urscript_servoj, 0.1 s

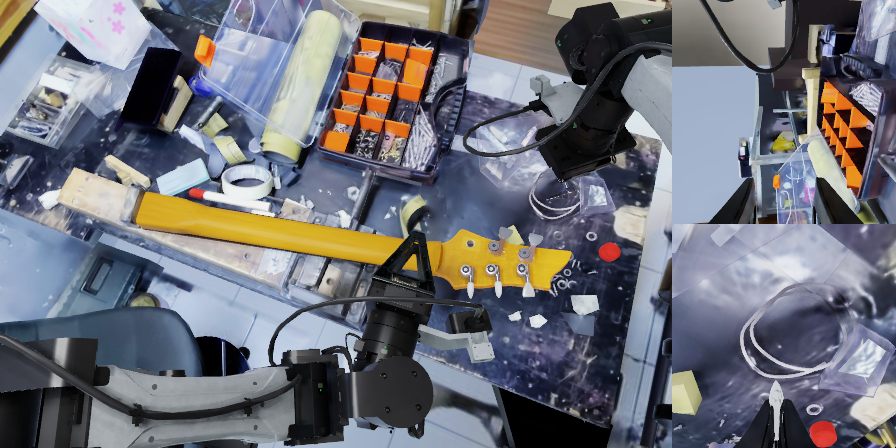R joints 20 138 127 -84 1 -9, 422 -157 85, -6 -4 -100, 48 -88 1, 5. L joints -74 87 32 40 -66 75, 239 34 192, 99 -12 -10, -11 0 -99, 29. Camera 70 40 721, 32 16 -93, 20 -97 -10
servoj([0.3576, 2.4055, 2.2252, -1.4652, 0.0184, -0.1488]) # right
rq_move(242) # right
servoj([-1.2930, 1.5117, 0.5503, 0.6984, -1.1557, 1.3093]) # left
rq_move(180) # left

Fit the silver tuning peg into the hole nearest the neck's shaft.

servoj([0.3675, 2.3299, 2.1703, -1.4565, -0.0463, 0.1021]) # right
rq_move(255) # right
rq_move(177) # left
